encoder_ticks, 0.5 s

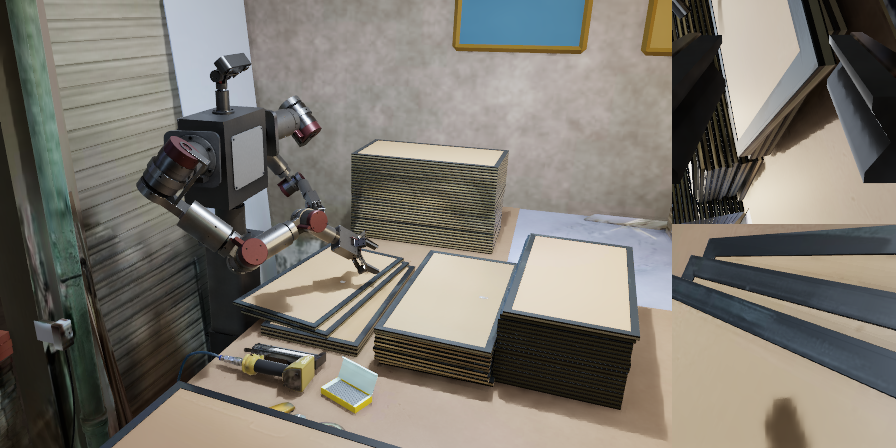R joints 142 -96 -133 -66 21 50 60, 434 120 123, 53 63 -57, 27 -76 -59, 82. L joints 136 92 -117 -74 62 -73 50, 132 405 100, 60 -73 -34, -22 26 -94, 38. Camera 935 -1678 932, -32 88 -34, 94 34 0
3666,956,529,1294,2292,2622,2736,82,3591,3090,716,1207,2755,1220,2611,38

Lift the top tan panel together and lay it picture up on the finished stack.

3664,950,510,1358,2299,2557,2730,83,3591,3090,716,1207,2755,1220,2611,38
